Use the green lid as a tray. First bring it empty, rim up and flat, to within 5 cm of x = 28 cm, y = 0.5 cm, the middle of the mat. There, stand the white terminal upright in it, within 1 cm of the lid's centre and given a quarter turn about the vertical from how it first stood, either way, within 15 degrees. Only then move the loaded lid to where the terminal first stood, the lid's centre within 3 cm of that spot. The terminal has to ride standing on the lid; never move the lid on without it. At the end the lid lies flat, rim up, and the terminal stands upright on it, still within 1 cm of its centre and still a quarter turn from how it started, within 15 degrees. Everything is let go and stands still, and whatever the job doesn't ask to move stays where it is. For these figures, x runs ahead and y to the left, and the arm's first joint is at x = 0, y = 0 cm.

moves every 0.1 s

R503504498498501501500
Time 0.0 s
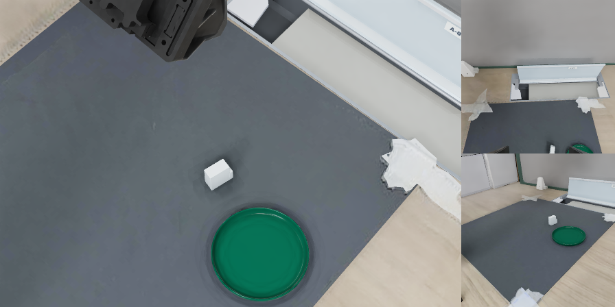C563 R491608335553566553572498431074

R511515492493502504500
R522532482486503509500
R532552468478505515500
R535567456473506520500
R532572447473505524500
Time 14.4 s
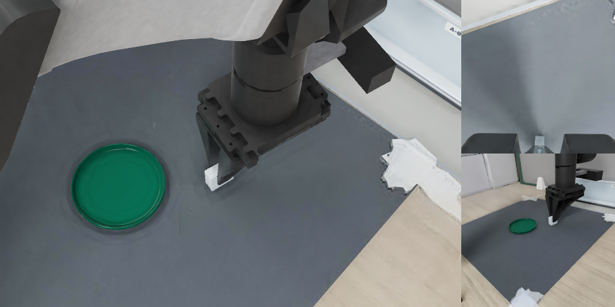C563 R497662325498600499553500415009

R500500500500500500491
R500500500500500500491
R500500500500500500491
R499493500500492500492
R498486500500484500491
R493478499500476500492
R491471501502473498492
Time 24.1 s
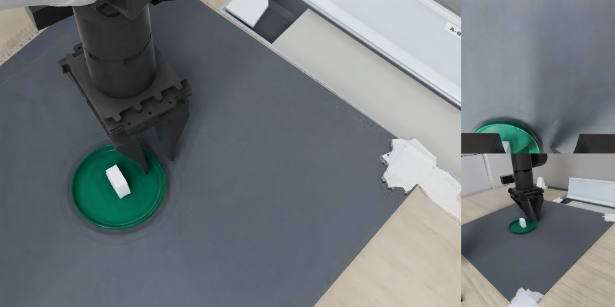C563 R481664330499600498585502553024

hold
R500500499500500500476
R500500499500500500476
R500500500500500500490
R500500500500500500495
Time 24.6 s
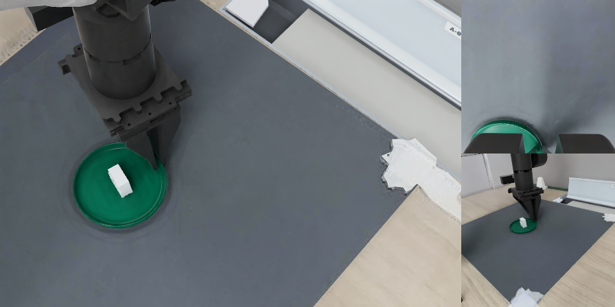C563 R481664329499600498585502553005

R500500500500500500495
R500500500500500500495
R501496500
R501492500
R508487500
R515483501
R531482505
R542484510503499498496
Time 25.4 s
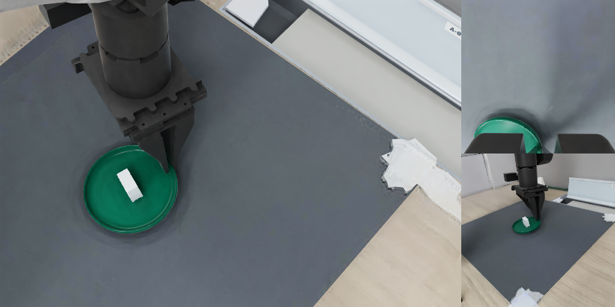C563 R486661328497600496585504552004

R537488509503499498496
R535490508502498498496
R531491507501497499496
R532492508502498499496
R527492507502498498496
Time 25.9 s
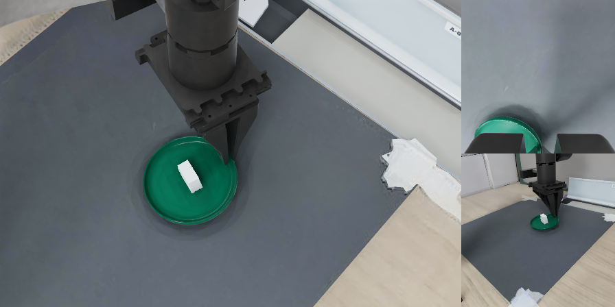C563 R499661329498600497586503552004

R521494506502498498496
R517496506
R516497506
R514496506
R510497506
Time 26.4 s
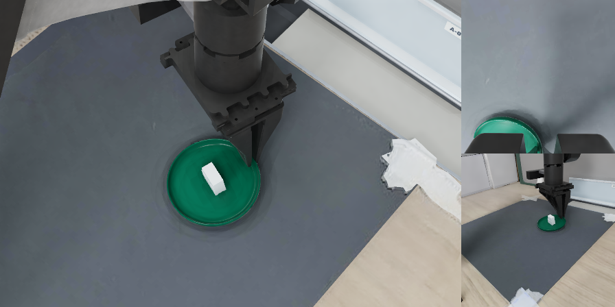C563 R504662329498600497585504552004

R507499506
R506501506
R506504506
R505503505
R504501504
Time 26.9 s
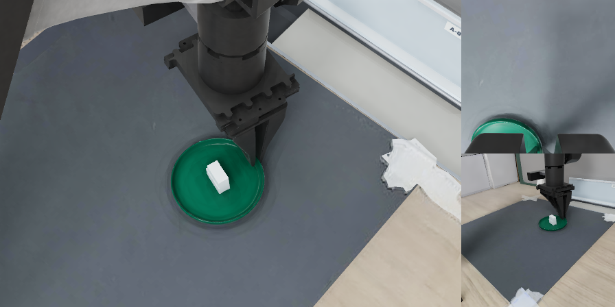C563 R505663330498600498585503553004

R503500503
R503500503
R503500503
R503500503
R503500503
R503499503
R503498503
R503498503
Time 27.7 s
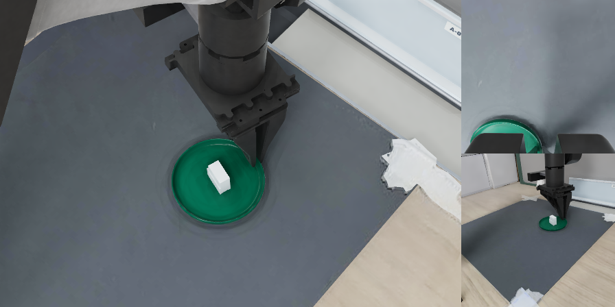C563 R505664330498600498585503553004

R503498503
R502498502
R501498501
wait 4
R500498500500500500514
R500498500500500500514
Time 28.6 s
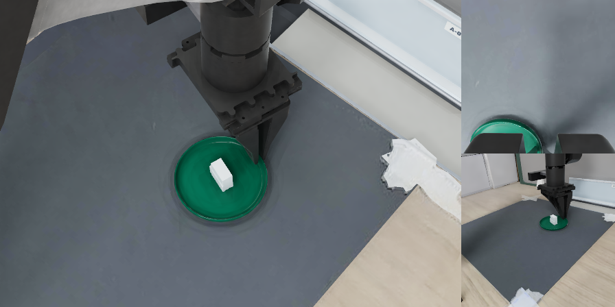C563 R505664331499600498585502553005

R503486502502500497513
R504475503504500494500
R501461501502500497500
R498446499499500501500
R500440501500500500540
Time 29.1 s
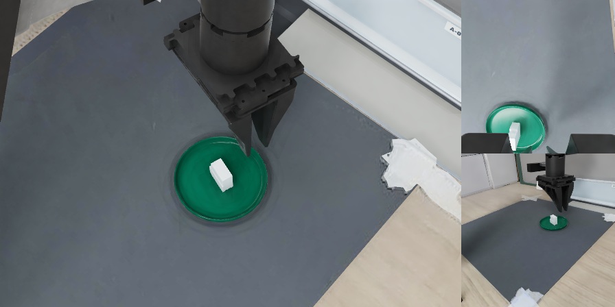C563 R505654330496600496585506553024

R504443504503500497540
R502463502503500497540
R499478499502500498520
R497487498501500499507
R497489497
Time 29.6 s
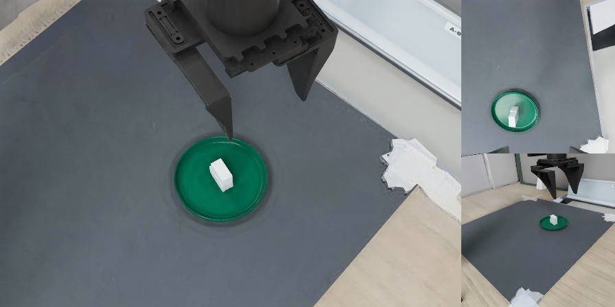C563 R507645332498600497585503553074

R497489497
R497489497
R498490498
R499491499
R499495499
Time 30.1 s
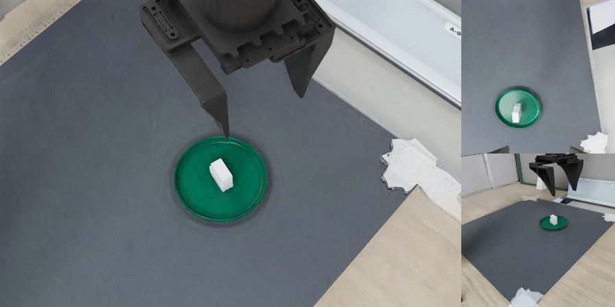C563 R506642331498600498585503553074

hold
hold
hold
hold
hold
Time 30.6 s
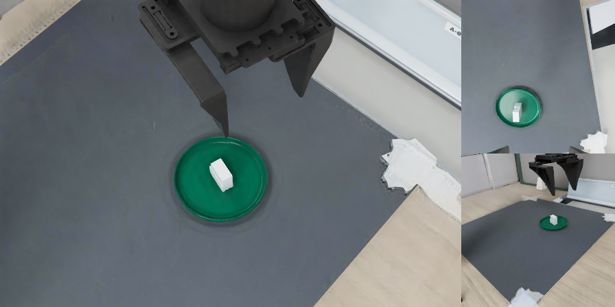C563 R506642331498600498585502553074

hold
hold
hold
hold
hold
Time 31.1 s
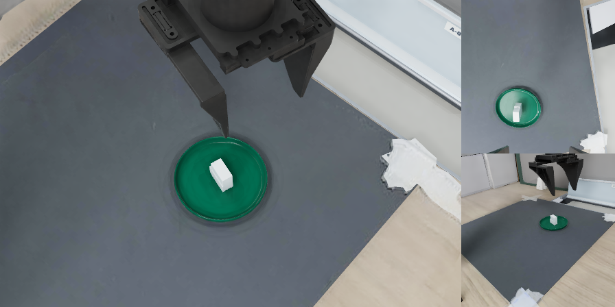C563 R506642331498600498585502553074

hold
hold
hold
hold
hold
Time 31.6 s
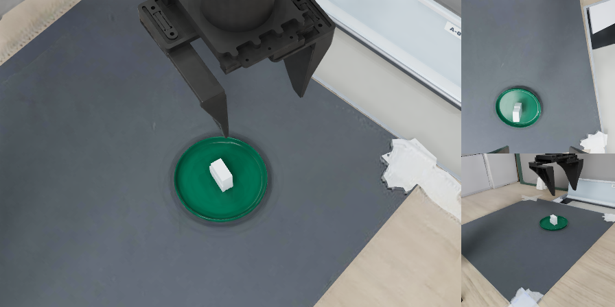C563 R506642331498600498585502553074

done
